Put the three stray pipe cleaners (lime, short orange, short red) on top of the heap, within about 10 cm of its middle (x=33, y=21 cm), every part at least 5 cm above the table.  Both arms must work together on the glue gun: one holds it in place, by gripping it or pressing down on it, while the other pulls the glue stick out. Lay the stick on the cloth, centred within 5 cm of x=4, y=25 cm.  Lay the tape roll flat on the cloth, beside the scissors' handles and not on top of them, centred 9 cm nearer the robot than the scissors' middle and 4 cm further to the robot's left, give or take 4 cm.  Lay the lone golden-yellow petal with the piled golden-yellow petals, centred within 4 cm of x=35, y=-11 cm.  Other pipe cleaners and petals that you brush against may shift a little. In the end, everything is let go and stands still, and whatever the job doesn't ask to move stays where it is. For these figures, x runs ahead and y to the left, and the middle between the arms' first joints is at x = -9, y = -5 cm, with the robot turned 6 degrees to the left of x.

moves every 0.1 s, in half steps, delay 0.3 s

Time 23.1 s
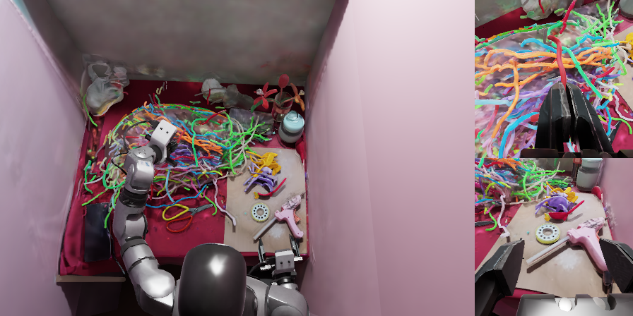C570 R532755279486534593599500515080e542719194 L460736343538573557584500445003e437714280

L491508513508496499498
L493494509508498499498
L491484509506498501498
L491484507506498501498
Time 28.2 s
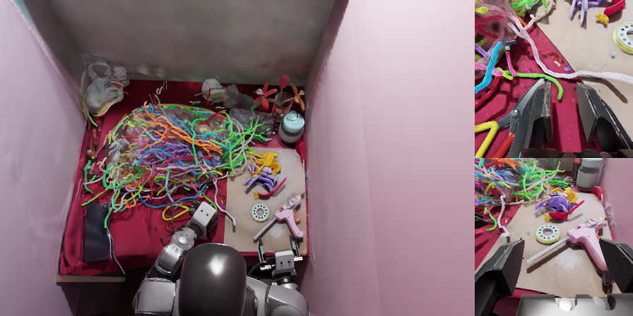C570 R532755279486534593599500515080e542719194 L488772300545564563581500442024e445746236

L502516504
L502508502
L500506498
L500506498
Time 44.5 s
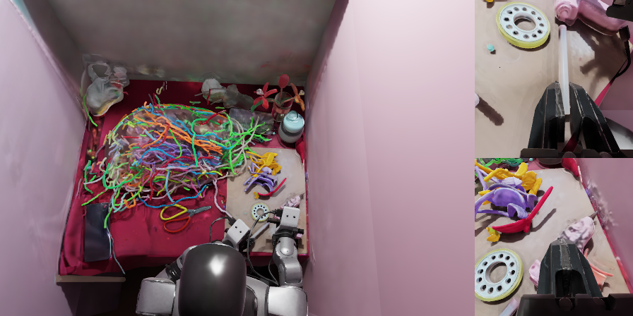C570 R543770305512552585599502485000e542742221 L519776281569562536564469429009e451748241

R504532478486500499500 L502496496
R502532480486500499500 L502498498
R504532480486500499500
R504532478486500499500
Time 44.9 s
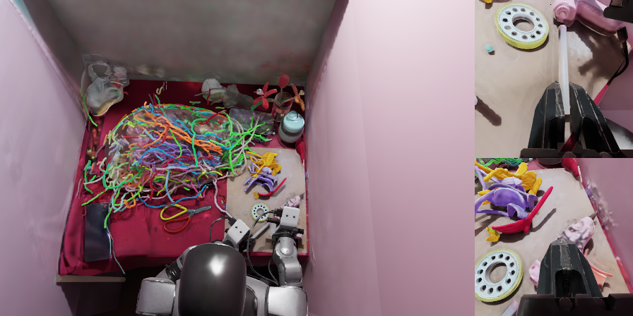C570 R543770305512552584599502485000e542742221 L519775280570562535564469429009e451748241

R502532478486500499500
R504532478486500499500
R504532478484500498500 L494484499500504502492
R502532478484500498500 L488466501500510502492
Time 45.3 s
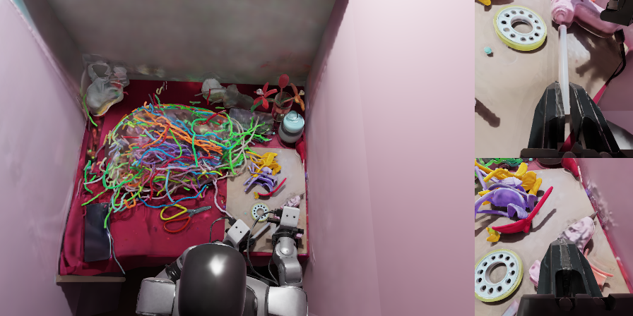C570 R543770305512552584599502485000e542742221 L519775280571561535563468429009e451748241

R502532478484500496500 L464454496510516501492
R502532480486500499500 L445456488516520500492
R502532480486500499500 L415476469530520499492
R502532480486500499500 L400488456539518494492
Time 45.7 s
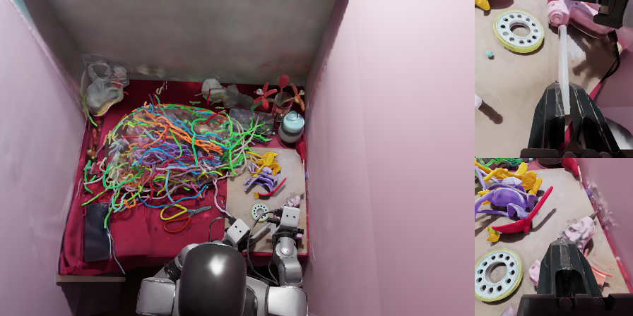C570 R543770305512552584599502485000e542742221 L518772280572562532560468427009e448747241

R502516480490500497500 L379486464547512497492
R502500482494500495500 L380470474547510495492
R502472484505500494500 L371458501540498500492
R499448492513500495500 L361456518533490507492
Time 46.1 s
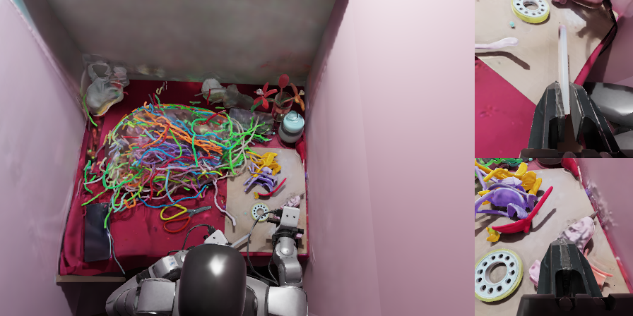C570 R543770305512552584599502485000e542742221 L500772272573560532553479418009e430735234

R493430487529496495500 L358450536521480512492
R488430475535492493500 L352448549511472515492e490386497
R487442469535490491500 L351454563509472515492e503422486
R482446476533490493500 L344464569511476515492
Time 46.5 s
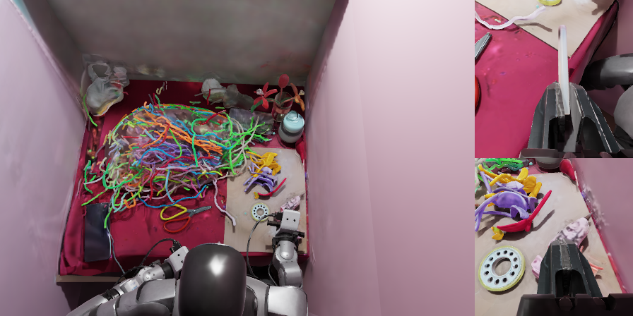C570 R543765303513550586599501484000e542740217 L475768266571558540554493416009e417710225

R487466487521492494500 L341482564511486513492
R492484495510494497500 L336496554505490511492
L353516541501494508492
R498504496 L372528529499496508492
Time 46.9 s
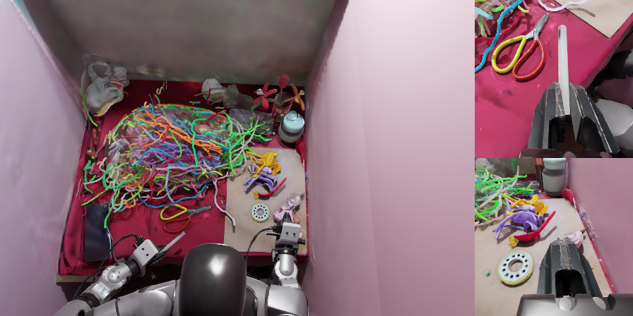C570 R542757298511535593599501488000e541736208 L453763271560563549565496424009e416696223

R500506496 L412560511497496506492
R500506496 L442584496495496506492e511598507
R500504496 L468582483491498507492
L476564479489502509492
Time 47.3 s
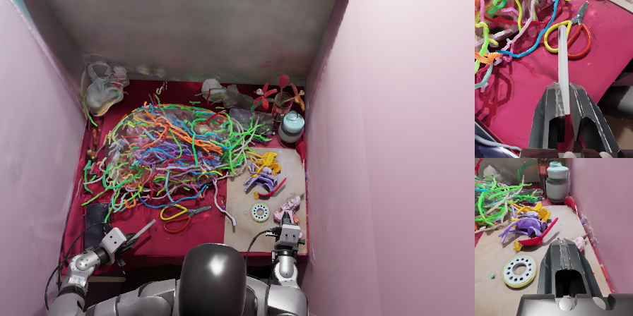C570 R541755298509530595599501490000e541735207 L431764280558562553567500426009e415702226

L477532486493502509492
L479514494497500508492
L480502496497498508492
L482500502499498506492
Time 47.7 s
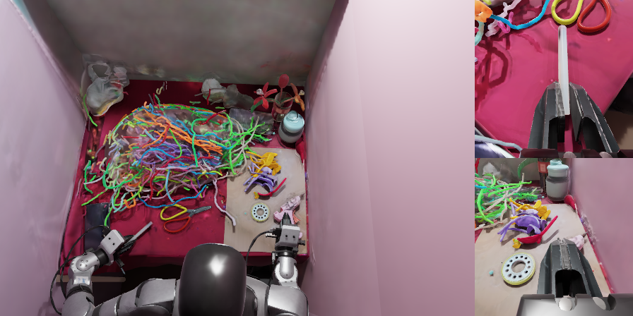C570 R541755297509530595600500490000e542734207 L426777280558562553568499427009e418716227

L483498504499498506492
L482498502499498508492
L486498503499498506492
L489496505
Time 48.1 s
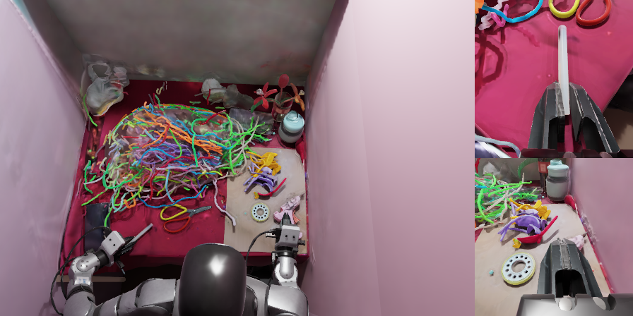C570 R541755297509530595600500491000e542734207 L426778279558563552568498426009e418718228

L494498503
L496500500
hold
hold
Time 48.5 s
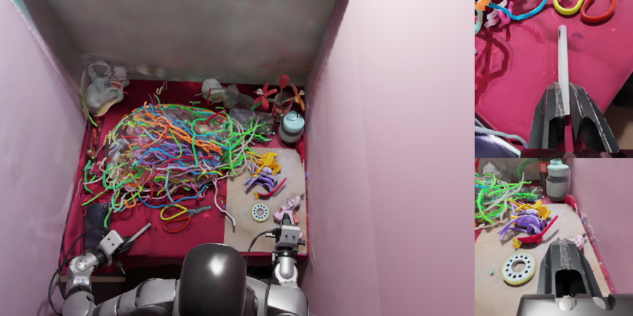C570 R541755297509530595600500491000e542734207 L424778279556564552568499427009e418717228

hold
L500498500500500500540
L500498500500500500540
L498482500500500500540
L496468498500500500540
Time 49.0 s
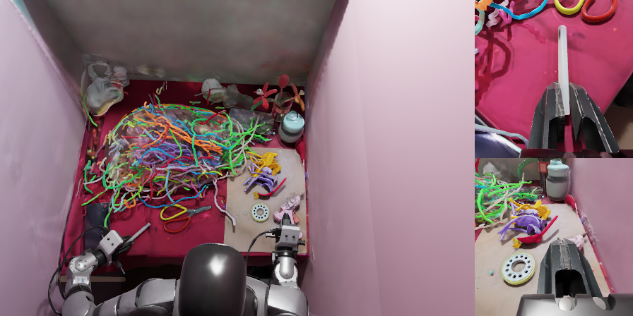C570 R541755297509530595600500491000e542734207 L424778279556565552568500427009e418717228

L510454505500498498528
L524448517502496496513
L563460533501492494500
L594474548501490492500
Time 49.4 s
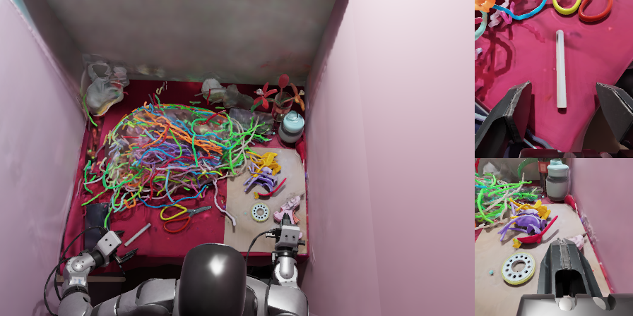C570 R541755297509530595600500491000e542734207 L423775278555567550568500426071e417713227

L624482551497490492500
L634486548493488493500
L643484537491490493500e497510530
L646484527489492493500e499536532
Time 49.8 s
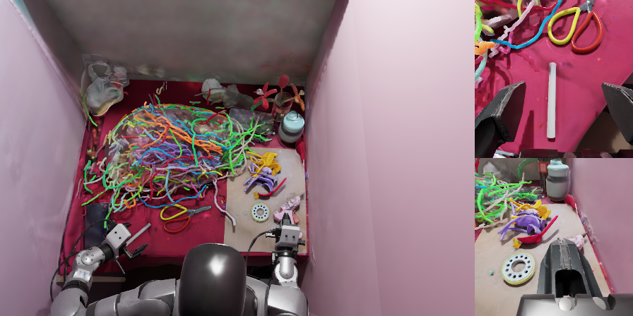C570 R541755297509530595600500491000e542734207 L433769283554566551570499428079e415704229

L646484511485494492500
L645484495482498494500
L647492481480502496500
L647496475482506500500
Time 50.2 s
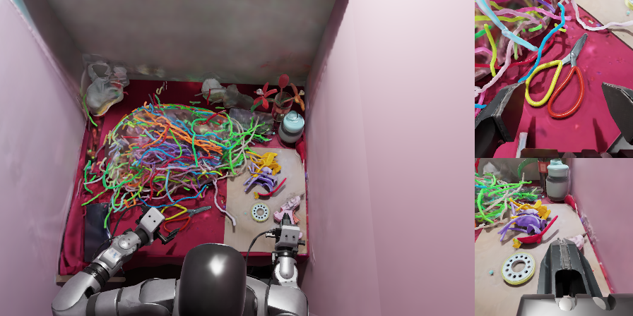C570 R541755297509530595600500491000e542734207 L457764294553565555574496432079e415707237

L647508477485508507500
L645516480487510511500
L640526492492510515500
L633534501496510520500
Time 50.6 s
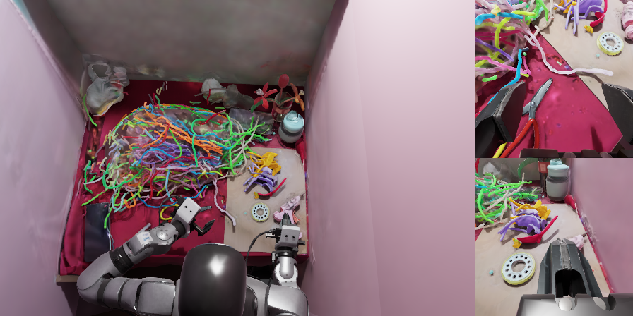C570 R541755297509530595600500491000e542734207 L484759298555564554575491435079e422723250

L624538509500508520500e637534552
L615536514504508521500e629516537
L585526519508506517500
L559516516509504513500
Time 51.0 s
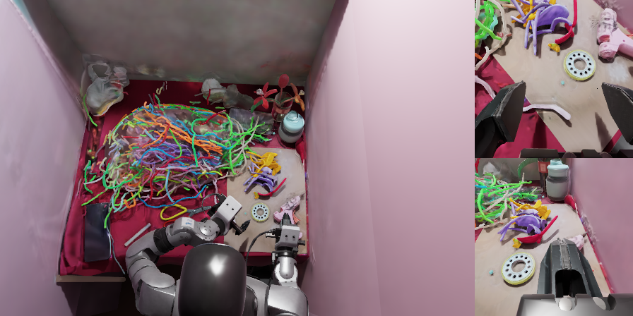C570 R541755297509530595600500491000e542734207 L510762298553569549573492432079e443737266

L533504507506504505500
L524492500506506499500
L516486500506506497500
L518482498506506497500
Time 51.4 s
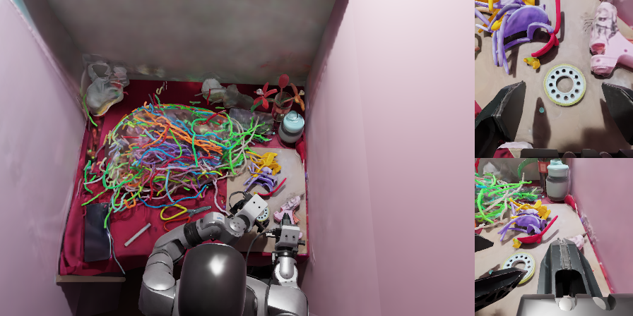C570 R541755297509530595600500491000e542734207 L522768301546574548573499431079e459739270

L518482498506506497500
L518482498506506497500
L514486497504504496500
L510490499
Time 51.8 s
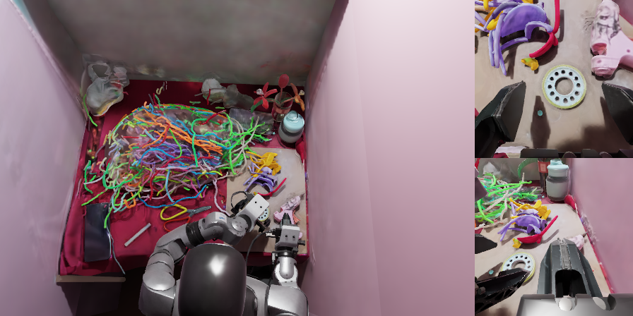C570 R541755297509530595600500491000e542734207 L523769301546575548573500431079e460739270

L506492499
L502496500
hold
hold
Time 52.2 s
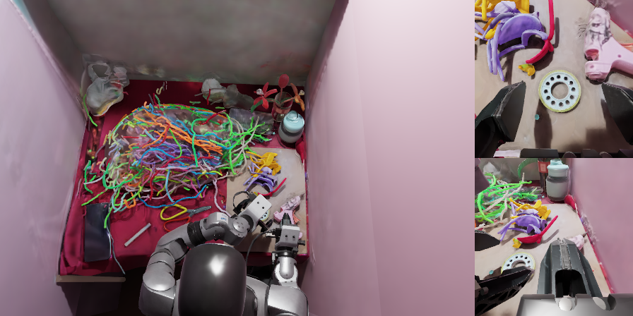C570 R541755297509530595600500491000e542734207 L525767301548573549571500430079e461738271

hold
L500514502500500500495
L497528506500500500495
L495546508
L491558509
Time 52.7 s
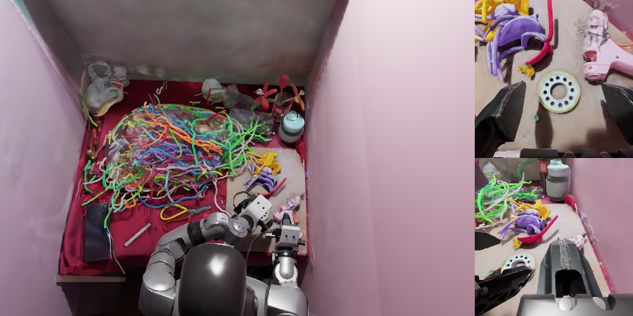C570 R541755297509530595600500491000e542734207 L525767301548573549571500429078e461738271

L495550506
L495540506
L496524502
L496514500
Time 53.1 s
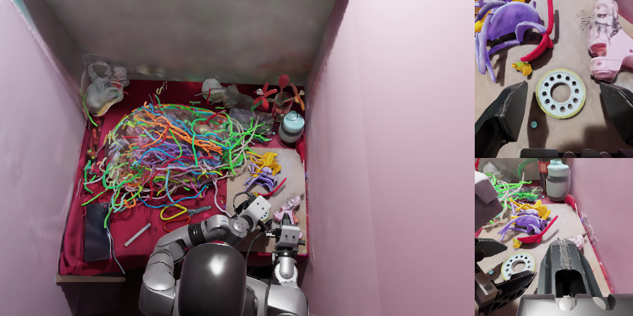C570 R541755297509530595600500491000e542734207 L525772302549572549570500429075e460739270

L496508498
L496506498
L496506498
L496506498
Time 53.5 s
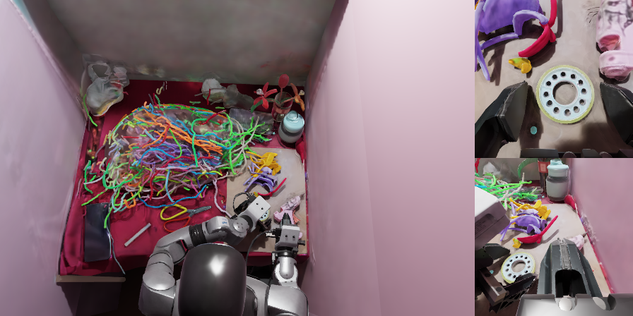C570 R541755297509530595600500491000e542734207 L525777303549572549571501429075e460739269

L496506500
L498504500
hold
hold
hold
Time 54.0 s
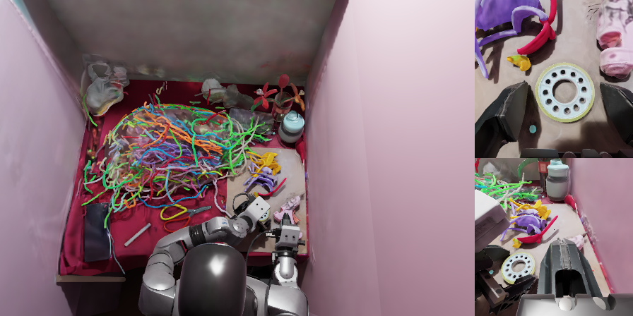C570 R541755297509530595600500491000e542734207 L525777302548573549571500429075e460739269

L500500500500500500460
L500500500500500500460
L500500500500500500460
L498502500500500500460
L500500500500500500460
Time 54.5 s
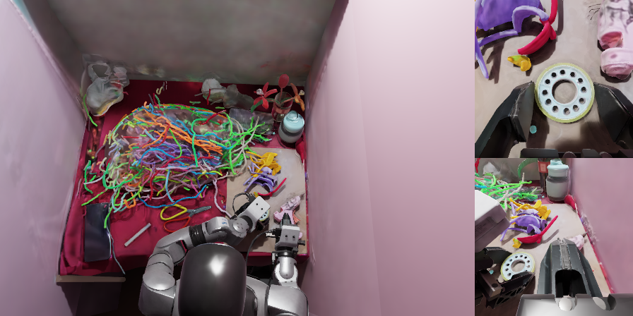C570 R541755297509530595600500491000e542734207 L525777302548572549571500430059e460739269

L498500500500500500460
L498482500
L498464500
L480442496500504496490
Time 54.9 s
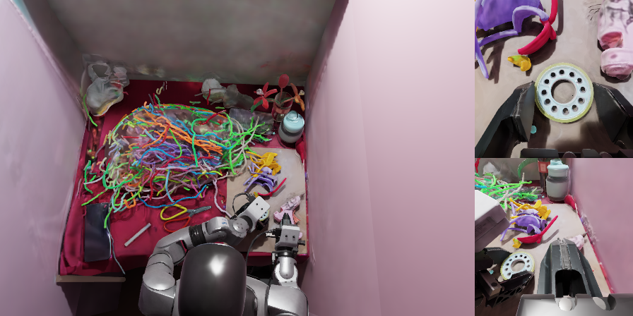C570 R541755297509530595600500491000e542734207 L525777302548572549571500430058e460739269

L464426494505508492490
L425436484509516487490
L402450472510522481490
L377462465510526481490
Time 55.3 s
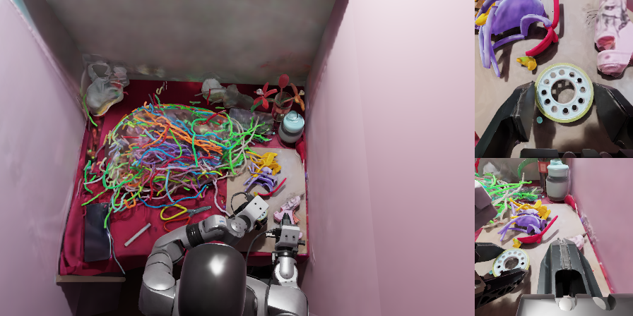C570 R541755297509530595600500491000e542734207 L521772302548573549570502429058e456738269

L387452464513530475490
L383456464508532479490e375402401
L385460464504534482490e409386404
L383466466505534492490
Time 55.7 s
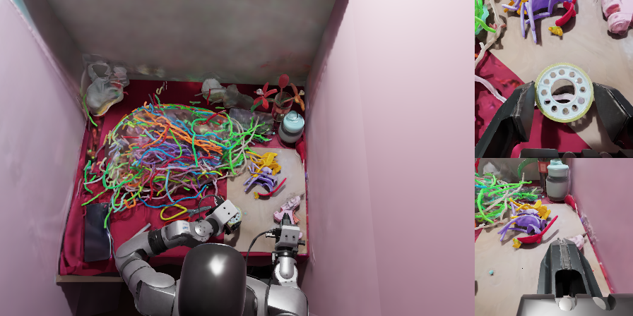C570 R541755297509530595600500491000e542734207 L499768297557569545562500422058e433731262

L379474466504532500490
L379480466508532505490
L375486465509532507490
L392496473513528507490
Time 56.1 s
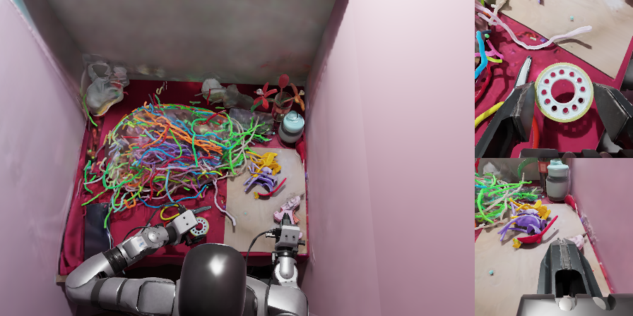C570 R541755297509530595600500491000e542734207 L478766288566567532549493413058e416713247

L406506478513524507490
L435542483508514505490
L455570487503508506490
L473570493499504506490
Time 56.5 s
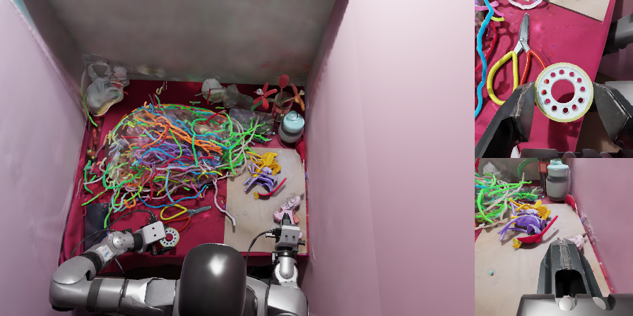C570 R541755297509530595600500491000e542734207 L456766279567571521533496406058e415694246

L474554495499502510490e502556478
L479530494497500510490
L482512502499500508490
L483502504499500506490
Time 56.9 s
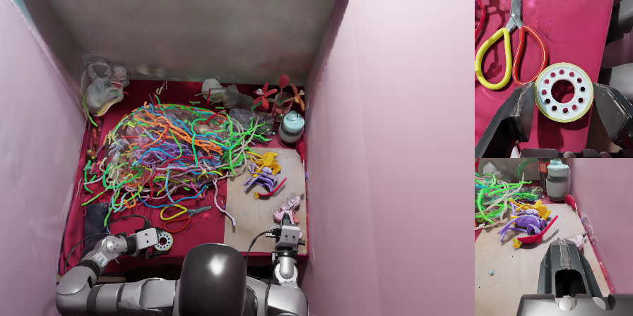C570 R541755297509530595600500491000e542734207 L449775277569569519526500404058e414706240

L485500505
L487500505
L489500505
L492500503
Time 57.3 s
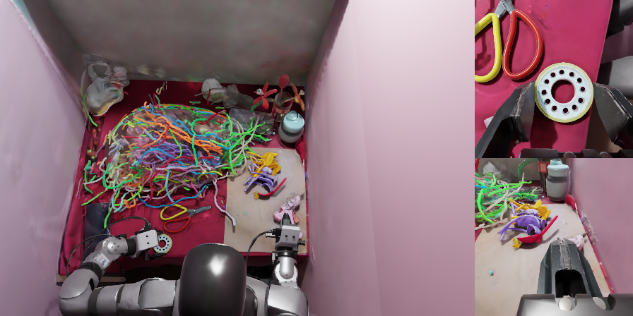C570 R541755297509530595600500491000e542734207 L448778276568571517525499403058e415709239

L494500501
L496500500
hold
hold
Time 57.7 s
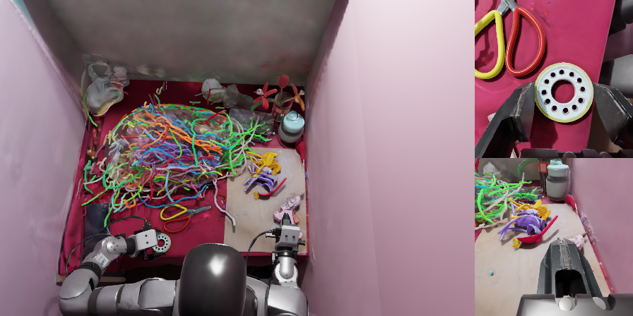C570 R541755297509530595600500491000e542734207 L448778277567572518526500403058e415709239

hold
hold
R500500500500500500540 L500498500500500500523
R500500500500500500540 L500498500500500500523
R495498489500500500539 L502484502500500500518
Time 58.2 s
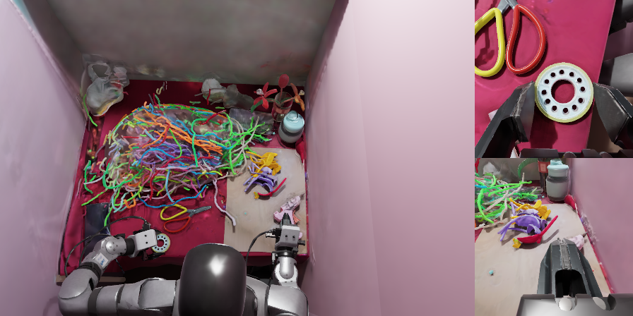C570 R541755297509530595600500491000e542734207 L447778276567572518526500403058e415709239

R492496479500500500519 L502470502
R488490475502500498507 L502442504503498490500
R486486476 L506420505506498479500
R489490485 L509424509511498475500
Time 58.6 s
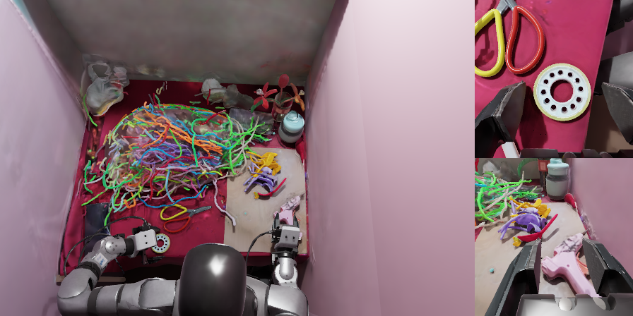C570 R541756295509531595600501490045e541734206 L446777276566573517525499403079e415707239

R494492495 L511436515513498475500
R498494502 L505464513508496485500
L499484508503496492500
L498496504
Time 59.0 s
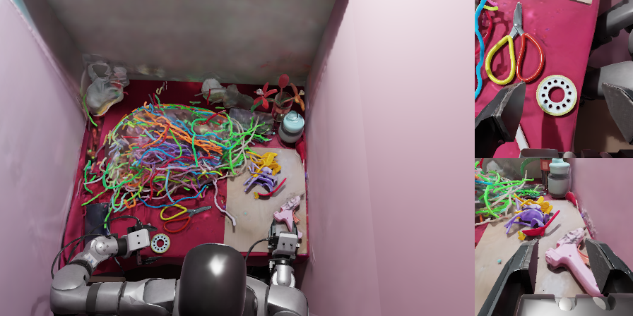C570 R539755292509531595600500491049e540731202 L447765275573566518525499403079e415698242

hold
L498502502
L498502502
hold
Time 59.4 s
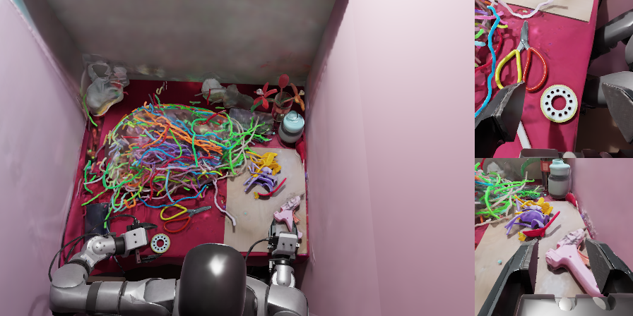C570 R539755292509530595600500491049e540731202 L448762276576562520525500403079e415696243

hold
hold
hold
hold
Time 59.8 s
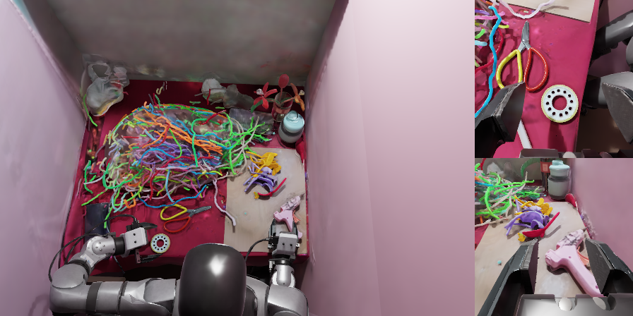C570 R539754292509530595600500490049e540731202 L448762277576561520526500403079e415697243

hold
hold
hold
hold
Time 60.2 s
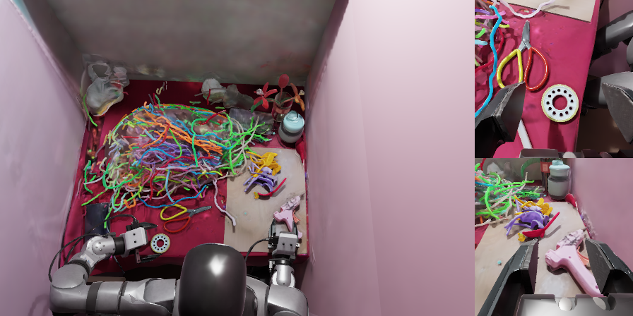C570 R539754292509530595600500490049e540731202 L447762277576561521526500403079e415697242

hold
hold
hold
hold
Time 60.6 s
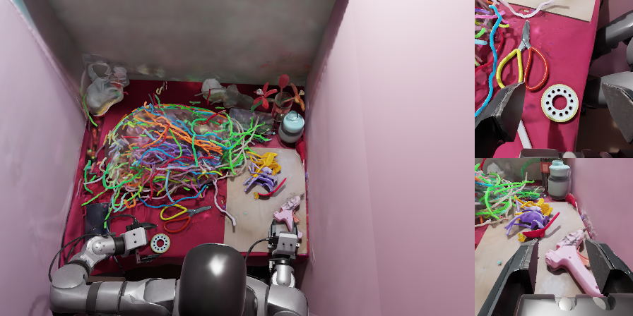C570 R539754292509530595600500490049e540731202 L447762277576562520526500404079e415697242

hold
hold
hold
hold
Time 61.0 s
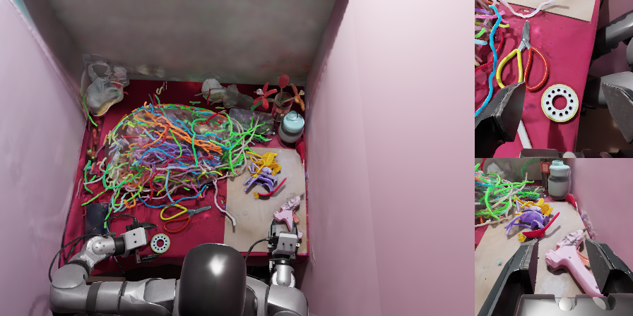C570 R539754292509530595600500490049e540731202 L447762277576561520526500403079e415697242

done
